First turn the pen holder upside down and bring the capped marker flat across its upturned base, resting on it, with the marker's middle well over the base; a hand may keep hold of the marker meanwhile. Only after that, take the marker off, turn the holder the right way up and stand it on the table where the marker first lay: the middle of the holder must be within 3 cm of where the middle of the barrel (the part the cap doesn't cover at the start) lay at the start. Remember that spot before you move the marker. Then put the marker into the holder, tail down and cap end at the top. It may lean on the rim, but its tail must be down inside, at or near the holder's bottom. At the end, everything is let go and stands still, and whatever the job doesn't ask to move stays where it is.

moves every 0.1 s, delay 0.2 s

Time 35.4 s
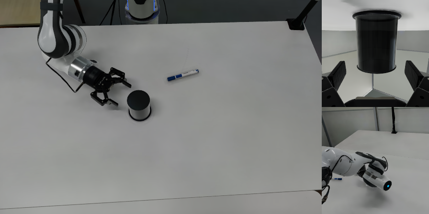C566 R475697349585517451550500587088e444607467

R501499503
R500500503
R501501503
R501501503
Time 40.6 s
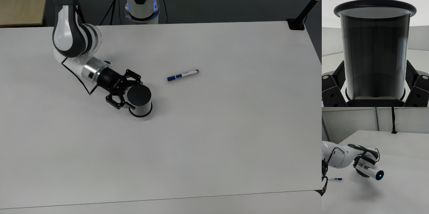C566 R491688341585517451550499587081e451603466

R501500501498499501490
R501500501497498502490
R504501506488495506490
R507501512480492510490
R513502523467487516490
R518503533458483521490
R525503546449478523490
R530503555444475524490
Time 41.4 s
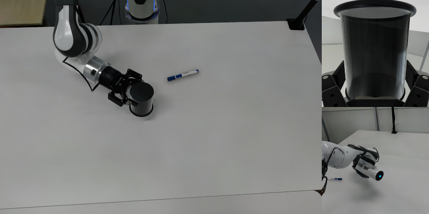C566 R494687345588515455540528587081e452602467

R534503562441473522490
R536503567439472521490
R537502569437471517490
R537502570435471515490
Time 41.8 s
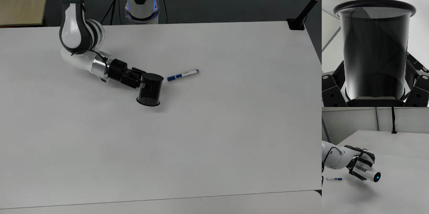C566 R506687363595512473506582557081e453599470

R537502570434472511490
R536502569434472508490
R536501569434472504490
R535501568433472501490
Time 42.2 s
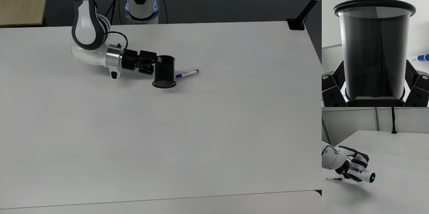C566 R517687381599511490490599503081e456596473

R535500567432473497490
R534501566432473494490
R531503562433475491490
R528505557433476489490
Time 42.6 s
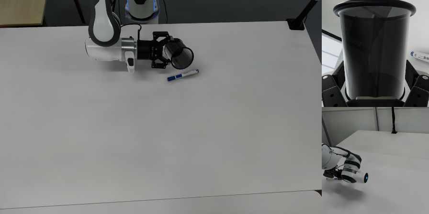C566 R529687401599509511500580440081e459594475

R522514547438480488490
R517522538443482487490
R511530526455487489490
R508536515466490491490
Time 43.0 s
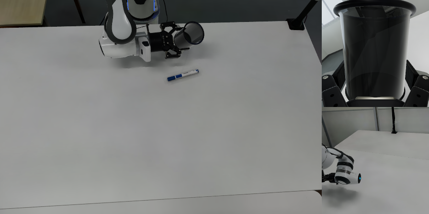C566 R538691419596509527524526406081e461593476

R506540504477494494490
R505542498485495496490
R503535494490497498490
R502528492492497499490
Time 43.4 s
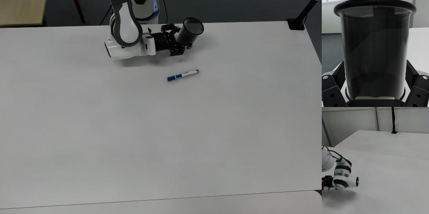C566 R539699423595509530529507405081e459595473

R501519490493497500490
R501514490493497500490e491512488
R501511490493497501490e494509491
R501510491493497501490
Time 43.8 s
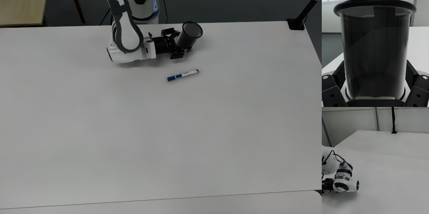C566 R539703423595508530530506405081e456599469

R501508491493498501490
R501508491493498500490
R501508491493498500490
R501508491493498500490
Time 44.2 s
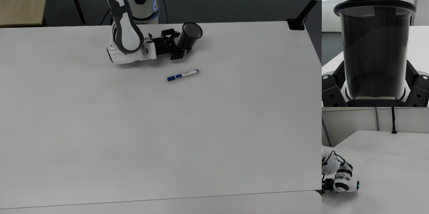C566 R539704423595509530530505405081e456600468

R501508491493498500490
R501508491493498500490
R501506492495498500490
R501504495497499500490
R501502497
hold
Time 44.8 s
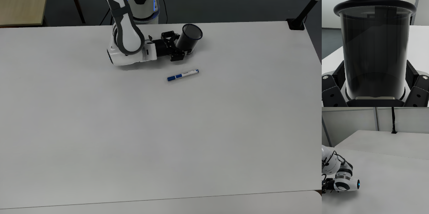C566 R539705421595510531531501405081e455600468

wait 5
R500502501
R500503500
R500506500
R500508501
R500508501
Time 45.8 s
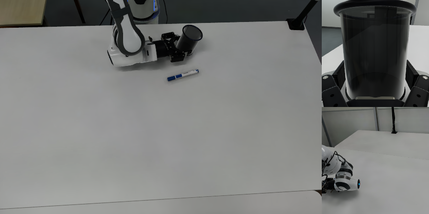C566 R539706421594511531531500405081e455601467

R500507500e490509495
R500505500e491507496
R500502499
R499501499501500499514
